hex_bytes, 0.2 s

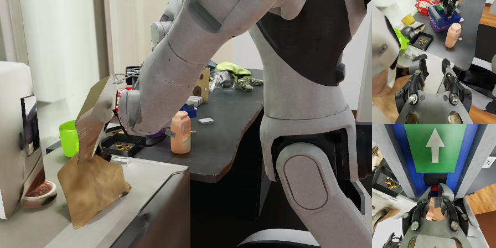R -58 438 1357, -1 100 0, 88 0 47, 15. L -102 363 995, -9 42 90, 100 0 9, 34. Camera 543, 0 35 94, 100 1 0

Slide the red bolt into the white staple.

800800800800800800E86800800800800800800B8F
